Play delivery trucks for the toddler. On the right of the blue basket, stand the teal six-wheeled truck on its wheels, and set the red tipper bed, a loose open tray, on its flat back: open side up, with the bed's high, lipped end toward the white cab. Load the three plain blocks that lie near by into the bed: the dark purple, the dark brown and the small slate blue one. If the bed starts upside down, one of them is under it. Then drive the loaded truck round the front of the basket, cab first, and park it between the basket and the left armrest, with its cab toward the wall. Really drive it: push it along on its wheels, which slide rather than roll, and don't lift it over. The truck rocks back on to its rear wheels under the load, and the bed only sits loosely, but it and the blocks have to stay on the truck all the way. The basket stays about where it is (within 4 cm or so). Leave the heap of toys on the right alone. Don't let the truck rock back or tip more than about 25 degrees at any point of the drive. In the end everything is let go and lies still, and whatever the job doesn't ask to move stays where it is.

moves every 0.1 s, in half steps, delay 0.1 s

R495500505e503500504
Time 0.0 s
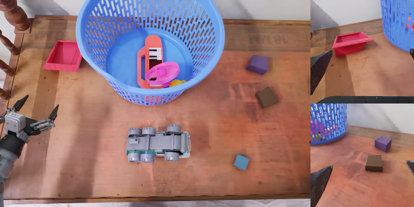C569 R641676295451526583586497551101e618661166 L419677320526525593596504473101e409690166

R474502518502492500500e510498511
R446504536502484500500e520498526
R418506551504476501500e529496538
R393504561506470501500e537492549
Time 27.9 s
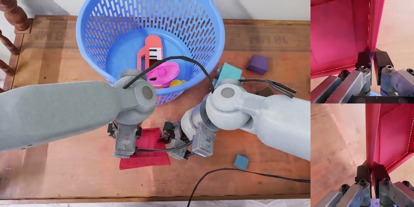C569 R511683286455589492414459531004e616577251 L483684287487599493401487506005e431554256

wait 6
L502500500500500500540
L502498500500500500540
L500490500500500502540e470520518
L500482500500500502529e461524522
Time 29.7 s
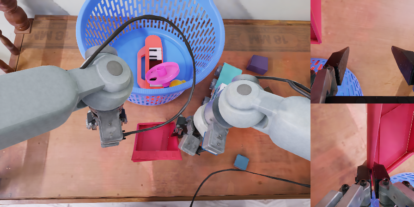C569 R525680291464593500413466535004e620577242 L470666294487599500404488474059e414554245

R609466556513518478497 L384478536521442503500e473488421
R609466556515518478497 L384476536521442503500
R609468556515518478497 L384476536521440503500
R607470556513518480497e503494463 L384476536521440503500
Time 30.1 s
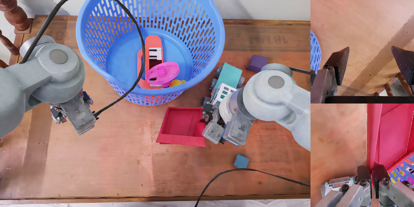C569 R547674302481597512412477543004e624578232 L448661302483598509423493436059e407553231

R603476563514518486497e506502469 L390476537520444501500
R602480569515516490497 L396478536520446501500e499494462
R595488574514516496497 L425484526514460502500e511490474
R591492578514516502497 L450488515508474503500
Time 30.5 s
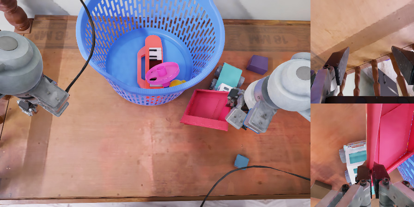C569 R567670314493597524416481550004e626580226 L427657309477596516453503412059e404553223

R587500587517514510497 L476496505504488499500
R583504592518512514497 L490498501
R583508592516512516497 Le516490496
R585508593516512516497 Le520488495
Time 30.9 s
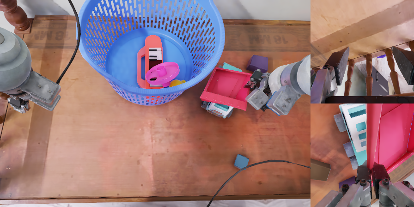C569 R584670332489593536421470554004e632589225 L423656311476596517460506408059e405553222

R581516592518508514497 L496500499
R575522589520504513497
R559534577522496513497
R548540568522490513497
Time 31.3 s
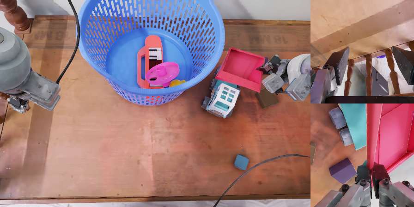C569 R598673350481585549426455550004e635598227 L422656311476596517461506408059e407552221

R529552547516488512497 Le518490498
R521558534513488508497 Le518490498
R506562515505488507497
R500564502499492506497e494496527
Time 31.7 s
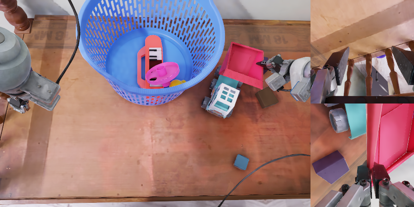C569 R602683359470577556426444537004e637604230 L422656311476596517461506408059e409551221

R499556496495496505497e490486528
R500554488490498503497
R501540490490500503497
R501526494494500503497
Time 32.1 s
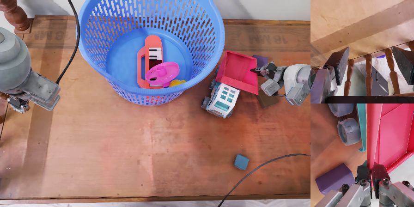C569 R602694358465578552426443537004e635603235 L422656311476596517461506408059e409551221

R502510498 Le512494498
Le512494498
Re496492503
Re496492503
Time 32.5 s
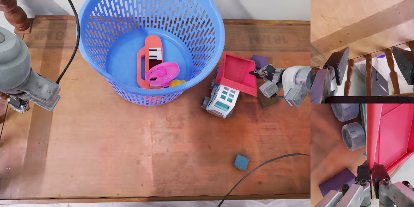C569 R602697357465579550427443538004e635603236 L422656311476596517461506408059e410550220

hold
hold
hold
R500502500500502500497
R501508496
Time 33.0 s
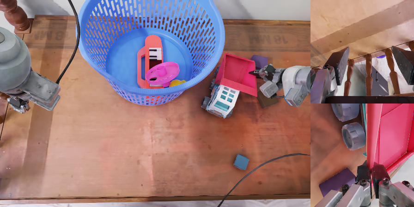C569 R602696358465579551427443538004e635602236 L422656311476596517461506408059e410550220

R501512490500504500497
R501512490
R497514492e496492503
R497516496e493488509
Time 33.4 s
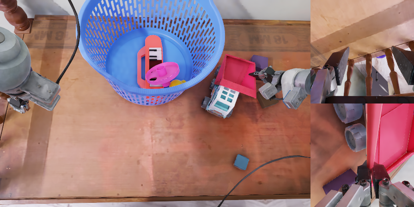C569 R602698357466578552428443539004e635603235 L422656311476596517461506408059e410550220

R499516496
R501518496
R503522495
R500500500500500500497
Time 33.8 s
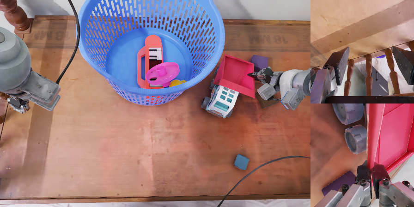C569 R602700357465578552429442539004e635602236 L422656311476596517461506408059e411550220

R500500500
hold
hold
hold
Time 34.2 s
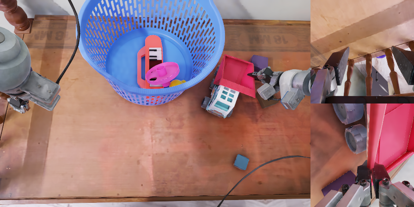C569 R602700357465578552429442539004e635602236 L422656311476596517461506408059e411550220

hold
R500502498500500500540
R500502498500500500540
R503494494500500500540
R507484489500500500540
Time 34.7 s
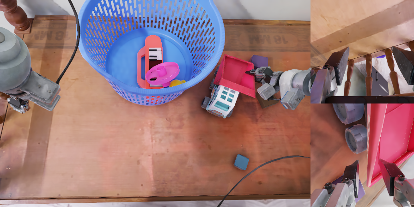C569 R602700357465578552429442539036e635602236 L422656311476596517461506408059e411550220

R515466476500500500540
R522450467500500500531
R526446466501492494516e506494453
R526450470503482490505e498476470
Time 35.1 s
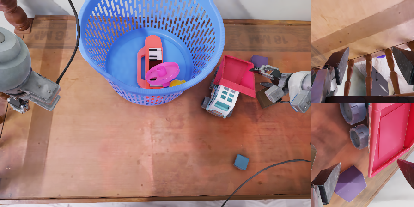C569 R605693352466578552428443539082e637604228 L422656311476596517461506408059e411550220

R533460473501472480500
R539470477501468476500
R540480482500460470500e427360556
R550496479497452462500e430386562
